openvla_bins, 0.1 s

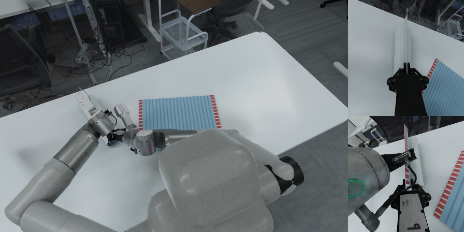R -273 71 1011, -69 -11 71, 71 -30 64, 18. L -329 3 1047, -32 -10 94, 75 -63 19, 4. Camera 990, 0 -55 -84

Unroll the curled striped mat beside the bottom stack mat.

135 132 128 134 129 126 45 128 128 128 128 128 128 0
